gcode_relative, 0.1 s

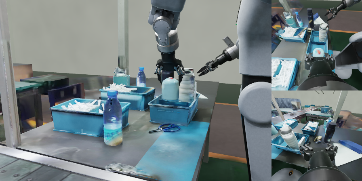R 299 -349 170, 79 19 -58, 25 -97 3, 102. L 330 72 184, 8 -57 -82, -99 -14 0, 70. Camera 52 1022 352, 41 -89 -20, -91 -41 0

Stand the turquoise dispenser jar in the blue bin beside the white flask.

T2 G91 G1 X2.5 Y-13.8 Z0.1 A0.0 B-0.1 C-0.2 S28.7
